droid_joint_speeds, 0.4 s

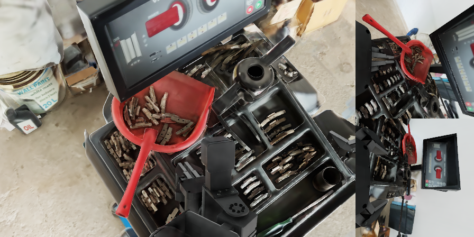R joints 45 -8 -7 -148 -9 26 7, 356 -231 153, 95 15 -26, 16 -99 1, 107. L joints -108 37 -141 -129 109 -8 60, 445 94 128, 73 -14 -67, -37 -90 -22, 8. Camera 292 234 809, 34 -26 -90, -58 -81 1

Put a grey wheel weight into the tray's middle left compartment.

[0.00, 0.00, 0.00, 0.00, 0.00, 0.00, 0.00, 0.00, -0.05, 0.27, -0.41, 0.15, -0.99, 0.36, -0.82, 1.00]
